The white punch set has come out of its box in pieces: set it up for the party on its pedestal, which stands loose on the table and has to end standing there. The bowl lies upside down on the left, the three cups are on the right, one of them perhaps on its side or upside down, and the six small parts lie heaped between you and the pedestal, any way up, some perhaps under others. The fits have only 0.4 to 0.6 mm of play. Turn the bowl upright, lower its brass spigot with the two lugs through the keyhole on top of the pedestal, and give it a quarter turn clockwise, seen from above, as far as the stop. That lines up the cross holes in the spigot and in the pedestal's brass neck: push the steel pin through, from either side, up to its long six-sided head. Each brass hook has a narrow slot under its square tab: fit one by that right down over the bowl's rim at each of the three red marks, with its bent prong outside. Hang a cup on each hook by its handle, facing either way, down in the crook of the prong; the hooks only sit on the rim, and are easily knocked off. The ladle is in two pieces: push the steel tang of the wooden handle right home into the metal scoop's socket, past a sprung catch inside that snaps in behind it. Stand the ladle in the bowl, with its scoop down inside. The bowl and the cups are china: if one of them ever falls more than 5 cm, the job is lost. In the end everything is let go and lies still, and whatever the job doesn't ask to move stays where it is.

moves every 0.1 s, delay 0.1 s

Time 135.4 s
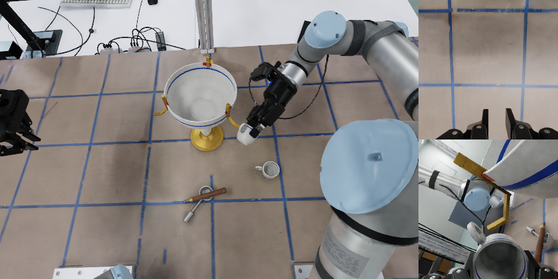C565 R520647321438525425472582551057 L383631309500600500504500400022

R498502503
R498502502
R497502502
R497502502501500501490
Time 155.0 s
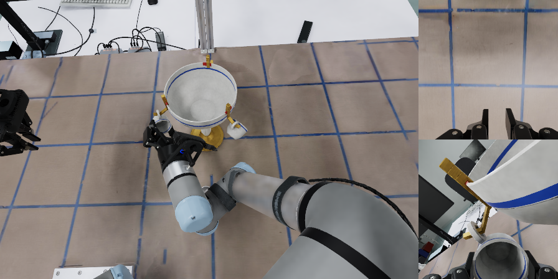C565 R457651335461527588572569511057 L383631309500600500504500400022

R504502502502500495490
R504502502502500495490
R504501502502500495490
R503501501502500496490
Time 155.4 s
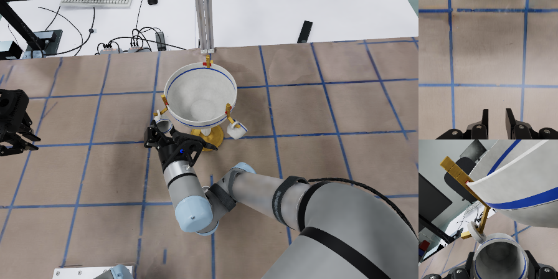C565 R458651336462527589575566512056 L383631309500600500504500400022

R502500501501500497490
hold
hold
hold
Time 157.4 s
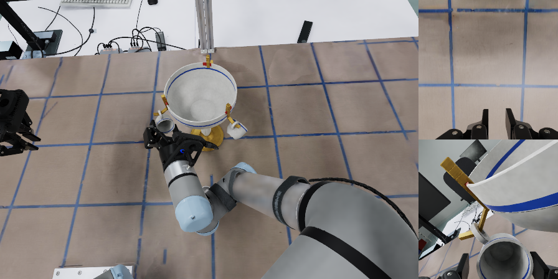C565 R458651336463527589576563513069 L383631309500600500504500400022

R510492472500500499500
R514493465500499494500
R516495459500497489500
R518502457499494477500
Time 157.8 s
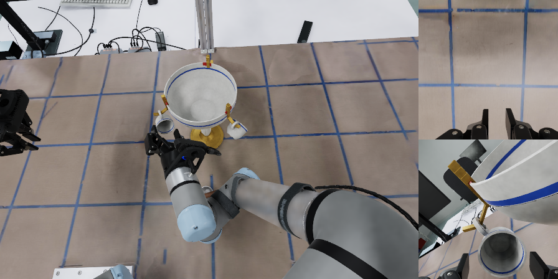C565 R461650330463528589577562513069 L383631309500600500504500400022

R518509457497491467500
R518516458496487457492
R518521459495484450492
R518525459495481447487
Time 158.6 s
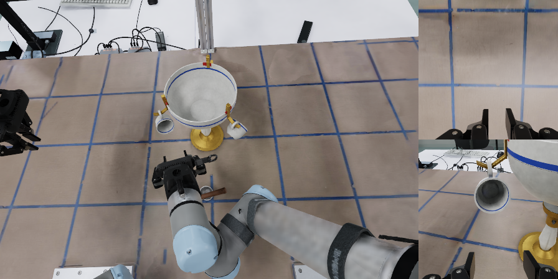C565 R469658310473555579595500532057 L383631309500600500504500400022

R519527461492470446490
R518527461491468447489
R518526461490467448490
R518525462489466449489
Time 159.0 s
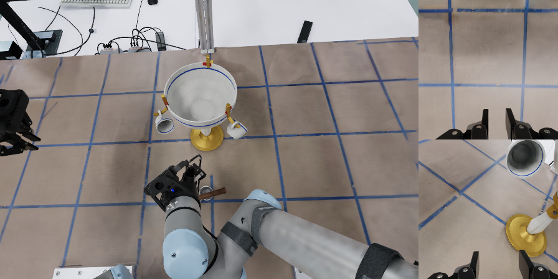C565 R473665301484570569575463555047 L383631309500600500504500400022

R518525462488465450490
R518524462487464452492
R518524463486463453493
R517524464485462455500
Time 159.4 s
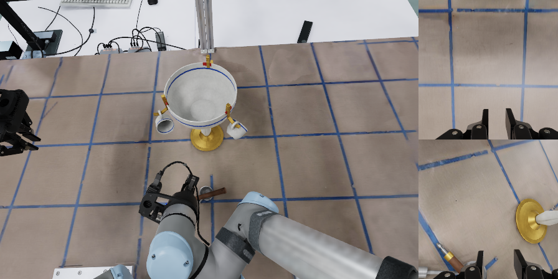C565 R478671292497580559536445576037 L383631309500600500504500400022

R517524466485462456500
R516525472486466462500
R515527479487471467500
R513527488490479476500
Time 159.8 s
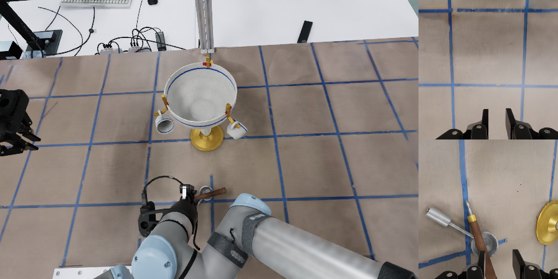C565 R482677284511585551492450586034 L383631309500600500504500400022

R511526496493485484500
R507520500496491491500
R505513501498495495500
R503508501499498497500
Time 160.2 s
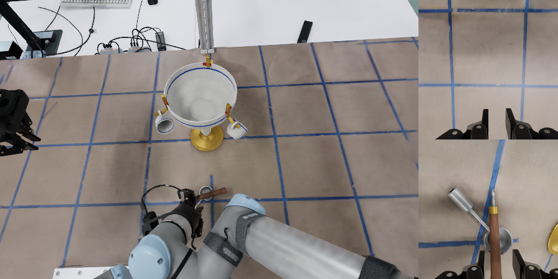C565 R484683282517586547471459586034 L383631309500600500504500400022

R502504501
R501502501
hold
hold
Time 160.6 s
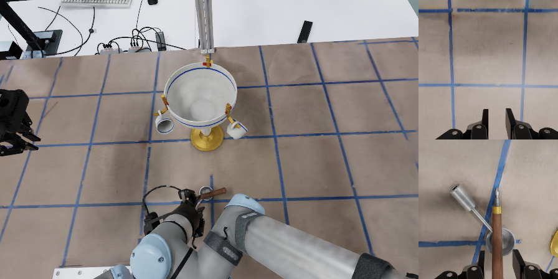C565 R485685282518586547470460586034 L383631309500600500504500400022

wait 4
R502508504
R505516509
R507525515
R509532518
R509534519
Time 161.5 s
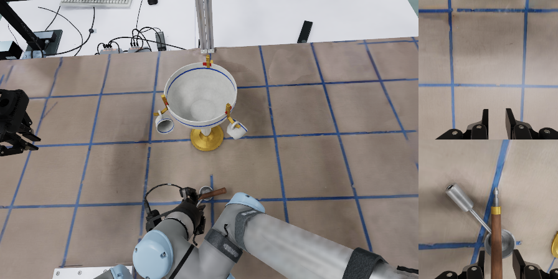C565 R486688284519586547470460586034 L383631309500600500504500400022

R509534518
R508529515
R506523512
R504516507
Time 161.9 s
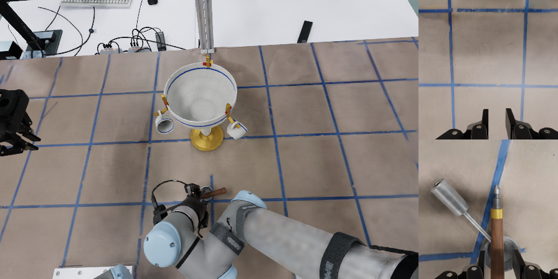C565 R488695289519586547470460586034 L383631309500600500504500400022

R503510504
R502506502500500500489
R501503500500500500489
R501502500500500500466
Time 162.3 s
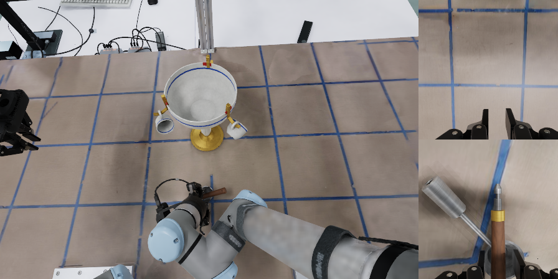C565 R488698290519586547470460586034 L383631309500600500504500400022

R500501499500500500467
R500501499500500500476
R500501499500500500477
R500500500500500500484
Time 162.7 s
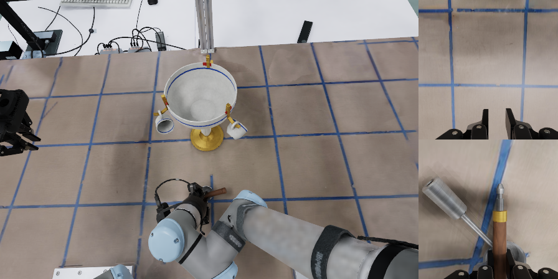C565 R488698290519586547470460586016 L383631309500600500504500400022

R500500500500500500484
R500494500500500500484 L514507495500509500500
R500488500 L528515489500518500500
R501477500 L547525482501530500500
R501467500 L562533476501539500500
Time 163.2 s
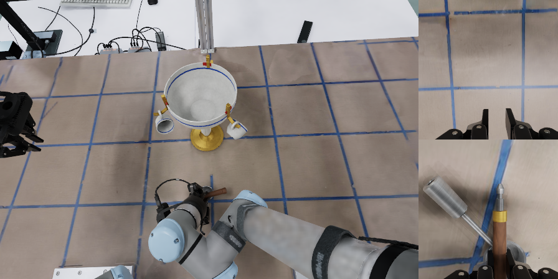C565 R489698290519586547470460586016 L386632308500600500498500400022

R507456499503500503490 L573540471501547501500
R514448498505500505490 L579544468501552501500
R527440496510500509490 L583546466501556501500
R539436494514500512490 L584547464501558501500
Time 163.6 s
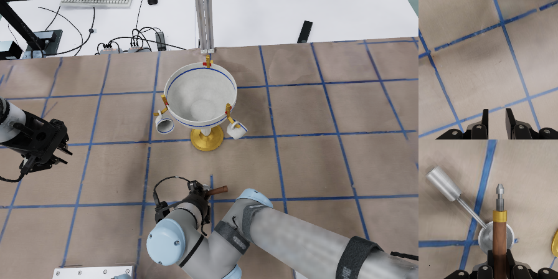C565 R490689290517586548470458586016 L403641302500600501463501407022

R550431492519501515490 L584547464501559500505
R558429491522502517490 L583547464502560500505
R563428489524503518490 L582547464502561500508
R566427488525503518490 L581546465502561500508
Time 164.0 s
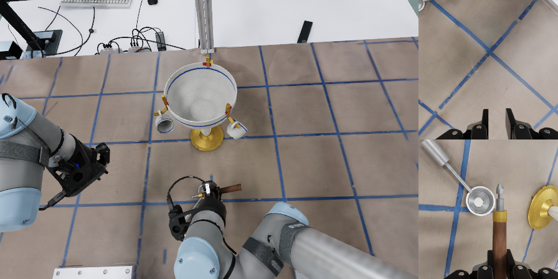C565 R501673288508580560477443579016 L423652294500600502423501436023

R566430488525504517490 L581546465502561500507
R565432488524505516490 L580545465502561501505
R557441488522505514490 L580545466502561501506
R550449489519505512490 L579545466502561501500
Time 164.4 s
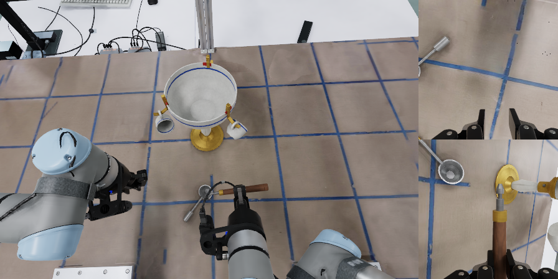C565 R516656286499567574489426566016 L442663286501600503402502481030

R535464492514504508490 L577545466502560501500
R523477495509502505490 L575545467501558501500
R513487497505501503490 L566545470501551501500
R506493499502501502490 L557545474501544501500
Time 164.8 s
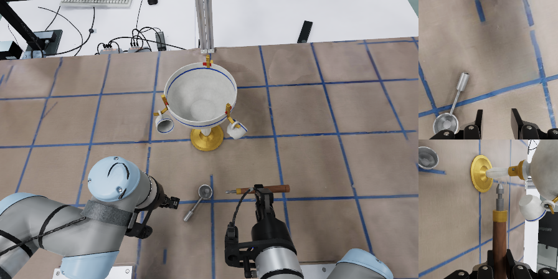C565 R526646284497557582497418557016 L461673279502600504405501531034

R503496500 L542541480501532500500
R501498500 L529537486501522500500
L517527491500513500500
L509518495500507500500
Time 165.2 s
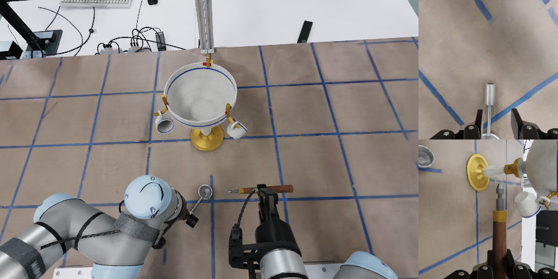C565 R527645284497555583498417555016 L472683274503600504418500557034

L505510497500504500500
L502505498
L501503499
hold
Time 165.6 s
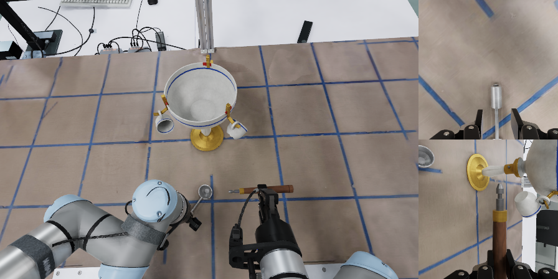C565 R527645284497556583499417556016 L474686273503600504421500561034

hold
hold
hold
hold
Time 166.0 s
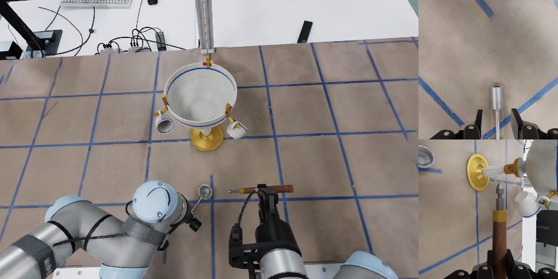C565 R527645284497556583498417556016 L474687273503600504421500562034

hold
L500509502
L501518503
L501529504
L501537505
L501539504
L500539504500499500500
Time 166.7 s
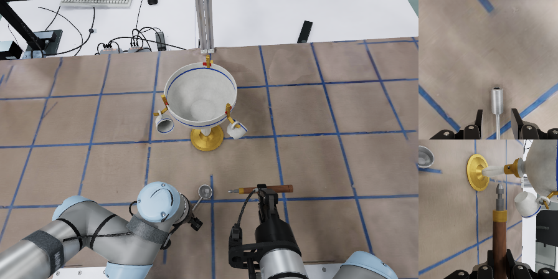C565 R527645284497556583498417556016 L474693274503600504421500562034

L500533503
L500527502
L500518501
L500511501
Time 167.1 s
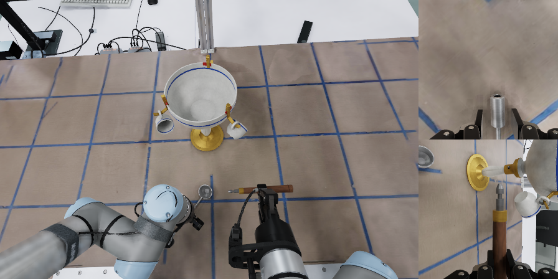C565 R527645284497556583498417556016 L474701274503600504421500561034

L500506500500499500489
L500502500500499500489
L500501500500500500466
L500500500500500500466
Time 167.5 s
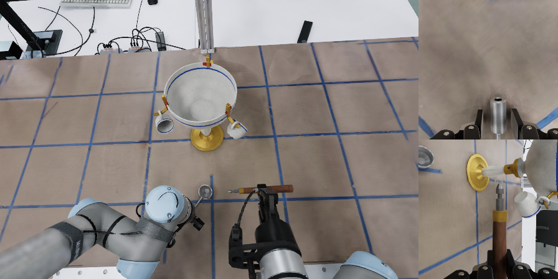C565 R527645284497556583498417556016 L475703274503600504421500561031

L500499500500500500472
L499499500500500500477
L499499500500500500483
L499499500500500500483
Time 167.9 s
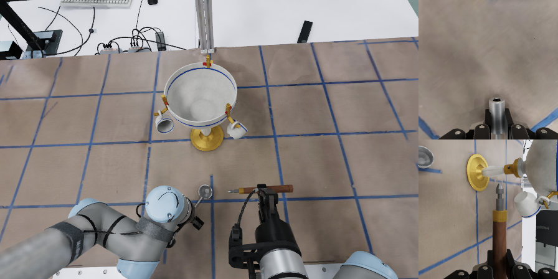C565 R527645284497556583498417556016 L474703274503600504421500561017

L500493500500500500483
L500487500
L500477501500499500490
L501468502499498500490
L499462502497492501490
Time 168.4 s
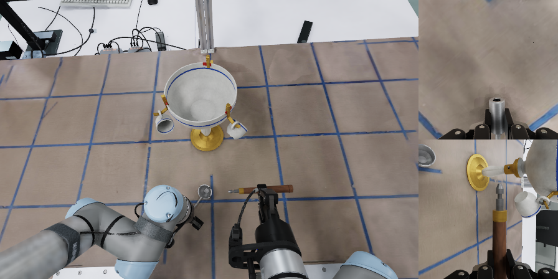C565 R527645284497556583498417556016 L474701274503600503420500561017

L496458502495486501490
L493459503492474502490
L490460503490465503490
L487462504487456505490
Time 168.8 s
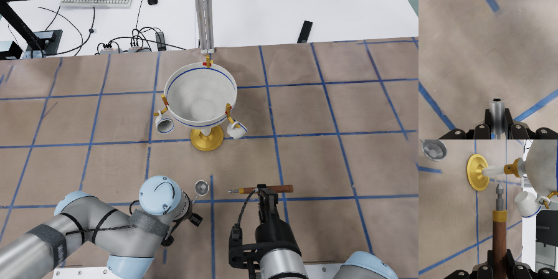C565 R527645284497556583498417556016 L473692275502600500414502552017

L485464504486450506490
L484465504485446508490
L484466504484444510490
R485504500501499500490 L483466504484444512490
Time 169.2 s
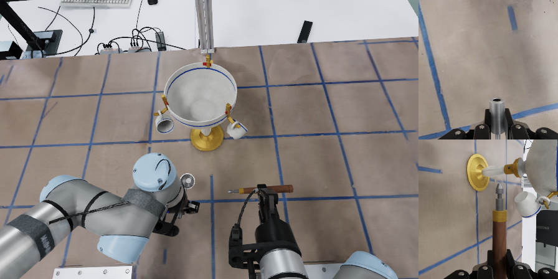C565 R527645284497556583498417556016 L470683275500599488401501514017

R470508501 L483466504484444513490
R450514500 L483467504484444515490
R433519500502499499490 L484467504485444516490
R425522498 L484467504485445517490
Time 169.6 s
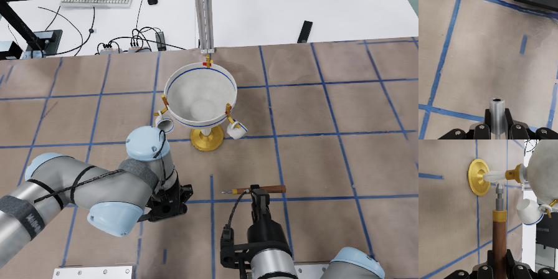C565 R521647284496555583498417555016 L466675276498597474406490469017

R421523497503500499490 L484467504484445519490
R428519496 L484467504484446520490
R436515496 L484467504484446521490
R450510497 L484468504484447523490
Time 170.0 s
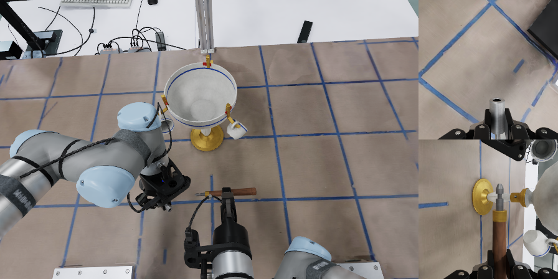C565 R503652283497554584497416554016 L462667277499592461432471433017

R461506498 L485468505484448524490
R474503498 L489471505484453523490
R484502499 L493473505485457522490
R491501499 L503479504488467517490
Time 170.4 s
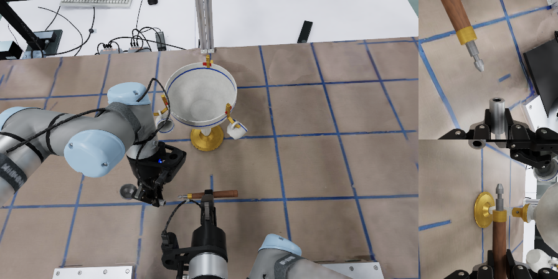C565 R493654283497553585497415553016 L458659278501586449472451417017

R495500500 L511484503491476513490
R497500500 L517490503495485508490
L519494502497491505490
L516497501499495503490
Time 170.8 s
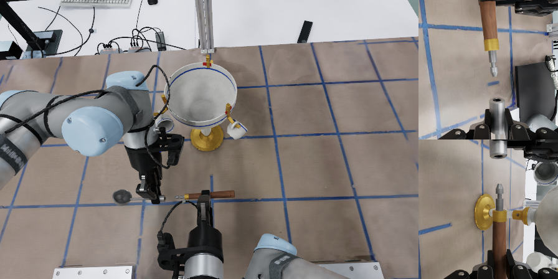C565 R492654282497553585497415553016 L460655278504582442497442418017

L511499501499497502490
L507500501
L504500501
L502500501
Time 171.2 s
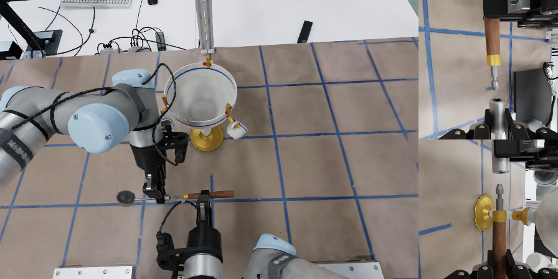C565 R491654282497553585497415553016 L463654278504581442501442419017

hold
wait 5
R499498500500500499490
R497497499500501498490
R494496499500501497490
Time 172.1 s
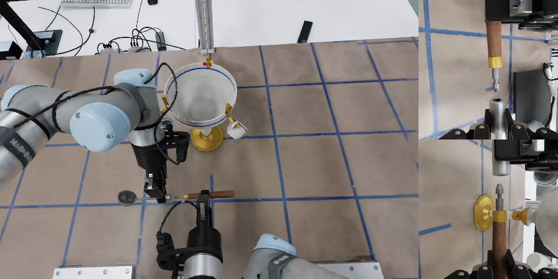C565 R491654282497553585497415553016 L463655279504581441502441419017

R490495498500501497490
R488496499
R486498499
R485499499
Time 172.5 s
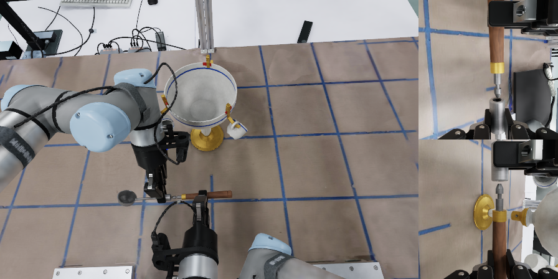C565 R490653282499553585495415553016 L463655279504581441502441419017

R484500499
R484500499
R483500499
R484500499
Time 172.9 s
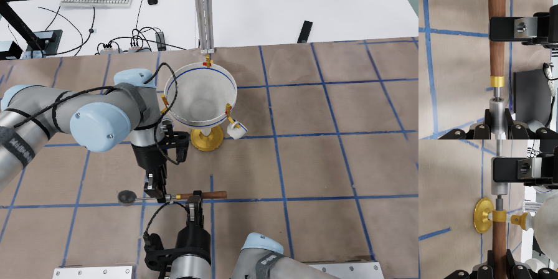C565 R486653282499553585495415553016 L463654279504581441501441419017

R485500499
R488501499
R492501500
R495501500
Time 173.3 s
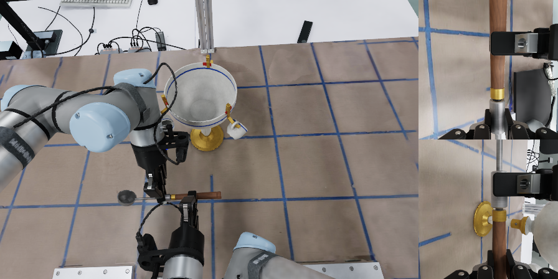C565 R483653282499553585495415553016 L463655279504581442502441419017

R497500500
R498500500
R498500500
R498500500
R498500500
R500500500
R501500500
R502500500
R504500500
R503500500
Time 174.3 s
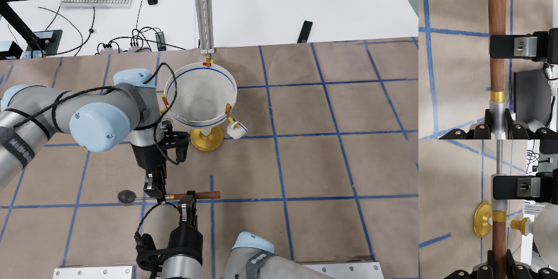C565 R482653282499553585495415553016 L463655279504581442502441419017

R503500500
hold
hold
hold
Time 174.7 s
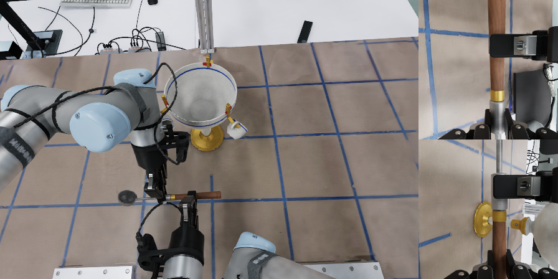C565 R483653282499553585495415553016 L463654279504581441501441419017

L499500500500501500514
hold
L499500500500501500519
L499500500500500500519
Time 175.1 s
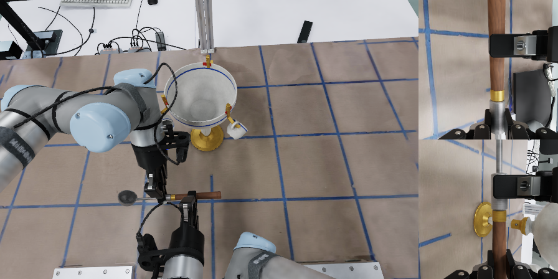C565 R483653282499553585495415553016 L463654279504581441501441419017

L499500500500500500518
L500500500500500500505
hold
hold
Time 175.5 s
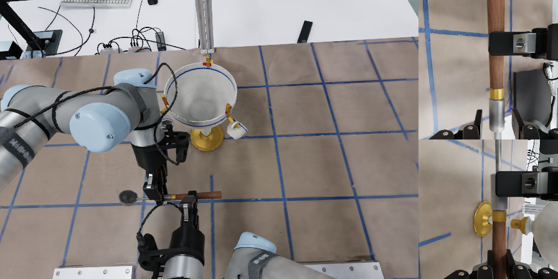C565 R483653282499553585495415553016 L463654279504581442501441419036

hold
L500494505
L500488510
L497478518501499501500
L495470524501497501500
L485466528503491504500
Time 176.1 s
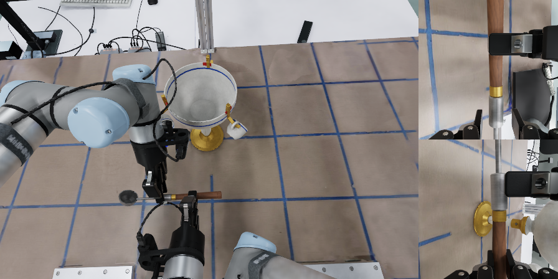C565 R483653282499553585495415553016 L463652280504581442501442419036

L477465531504485507500
L463469530507474511500
L451474528509466515500
L442479525511458517500
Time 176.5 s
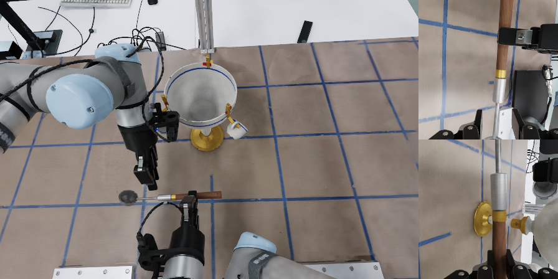C565 R483653282499553585495415553016 L458644287507583445514444418036

L435483524511453519500
L431487522511450520500
L429488521511448520500
R502488511500502499490 L429489521511447520500
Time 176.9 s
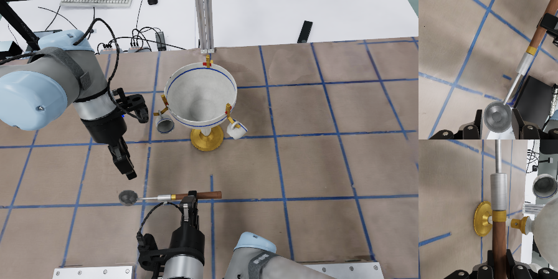C565 R483653282499553585495415553016 L443640293512589456551456426036

R504476522500504499490 L428489520511446519500
R507459537500507498490 L428489520510446518500
R510446548500510498490 L427489520510446518500
R514436558499511497490 L427489520510445517500
